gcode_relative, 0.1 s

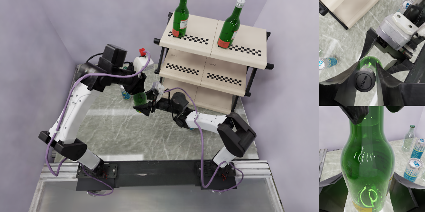R 267 91 255, 24 96 13, 97 -24 -2, 60. L 273 68 362, 37 -68 -64, -89 -45 -3, 28. Camera -173 13 949, 51 -3 -86, -2 -100 2

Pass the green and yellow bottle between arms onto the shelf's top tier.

T1 G91 G1 X0.1 Y0.0 Z4.7 A0.7 B-0.5 C0.0 S19.9
T2 G91 G1 X-0.3 Y0.1 Z-0.7 A0.1 B0.3 C-0.2 S56.3
